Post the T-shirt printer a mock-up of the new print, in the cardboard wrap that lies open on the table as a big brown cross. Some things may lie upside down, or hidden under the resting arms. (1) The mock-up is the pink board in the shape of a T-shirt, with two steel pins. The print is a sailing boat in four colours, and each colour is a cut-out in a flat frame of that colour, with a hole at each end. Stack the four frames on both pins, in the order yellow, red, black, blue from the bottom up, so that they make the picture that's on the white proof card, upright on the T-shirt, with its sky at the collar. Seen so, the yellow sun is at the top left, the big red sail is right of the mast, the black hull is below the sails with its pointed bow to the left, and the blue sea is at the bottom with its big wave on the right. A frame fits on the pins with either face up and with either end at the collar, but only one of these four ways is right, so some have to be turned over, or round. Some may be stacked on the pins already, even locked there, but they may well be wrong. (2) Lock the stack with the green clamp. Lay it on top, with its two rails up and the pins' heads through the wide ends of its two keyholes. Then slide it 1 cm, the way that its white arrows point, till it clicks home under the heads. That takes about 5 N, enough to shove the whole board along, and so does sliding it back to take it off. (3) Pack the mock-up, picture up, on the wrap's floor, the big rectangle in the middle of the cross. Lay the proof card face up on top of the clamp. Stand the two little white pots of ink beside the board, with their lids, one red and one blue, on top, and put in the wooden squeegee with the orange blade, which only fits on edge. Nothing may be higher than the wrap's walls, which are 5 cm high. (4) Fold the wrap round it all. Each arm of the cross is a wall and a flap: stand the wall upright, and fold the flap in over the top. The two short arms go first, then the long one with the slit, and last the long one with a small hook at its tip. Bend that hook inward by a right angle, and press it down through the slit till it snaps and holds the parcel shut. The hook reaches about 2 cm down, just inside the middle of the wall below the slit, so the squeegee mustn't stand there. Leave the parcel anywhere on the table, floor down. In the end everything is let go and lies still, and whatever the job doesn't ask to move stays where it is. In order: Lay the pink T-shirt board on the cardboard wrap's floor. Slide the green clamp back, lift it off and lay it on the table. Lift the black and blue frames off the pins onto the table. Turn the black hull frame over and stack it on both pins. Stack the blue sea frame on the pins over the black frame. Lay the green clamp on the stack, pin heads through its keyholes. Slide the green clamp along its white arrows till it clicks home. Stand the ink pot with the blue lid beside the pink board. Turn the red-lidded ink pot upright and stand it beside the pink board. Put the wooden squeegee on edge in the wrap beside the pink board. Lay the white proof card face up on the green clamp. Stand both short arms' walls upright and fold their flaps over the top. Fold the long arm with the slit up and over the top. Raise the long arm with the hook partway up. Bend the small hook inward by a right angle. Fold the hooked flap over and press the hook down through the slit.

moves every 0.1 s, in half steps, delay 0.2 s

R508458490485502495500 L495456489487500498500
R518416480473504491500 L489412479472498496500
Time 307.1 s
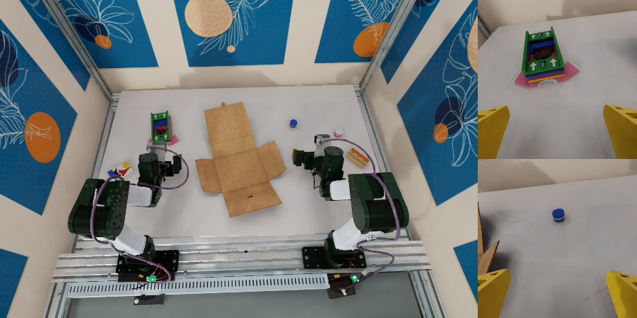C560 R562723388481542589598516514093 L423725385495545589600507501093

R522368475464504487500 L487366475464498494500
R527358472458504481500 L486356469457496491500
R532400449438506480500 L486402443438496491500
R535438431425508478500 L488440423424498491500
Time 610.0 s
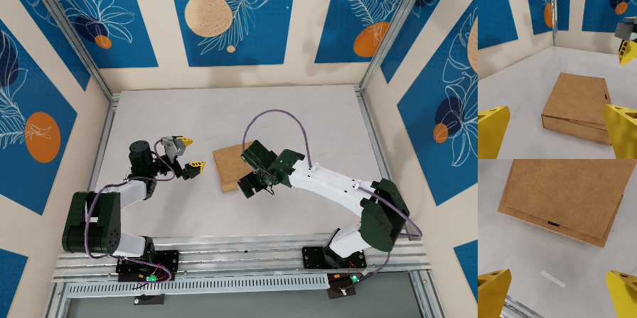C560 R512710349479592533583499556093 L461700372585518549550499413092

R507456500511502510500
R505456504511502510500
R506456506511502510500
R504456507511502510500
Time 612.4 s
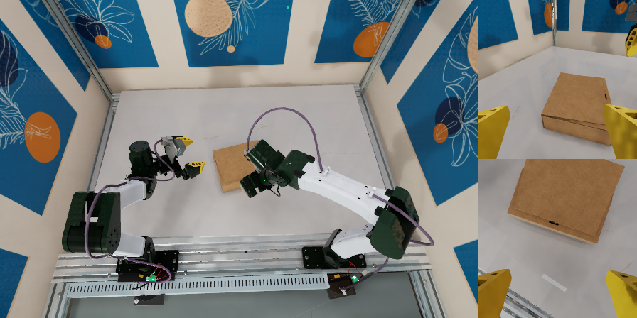C560 R513704348476590536583500556093 L461700372585518549550499413092

hold
hold
hold
hold
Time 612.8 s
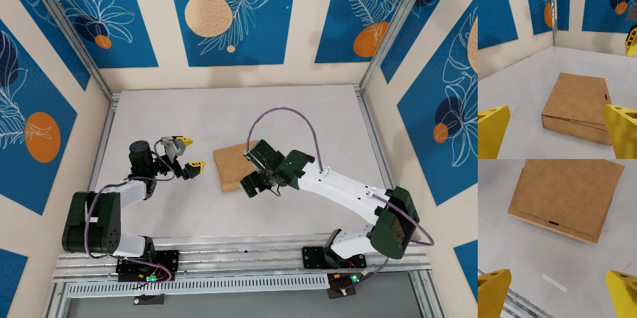C560 R513704348476590536583500556093 L461700372585518549550499413092

done
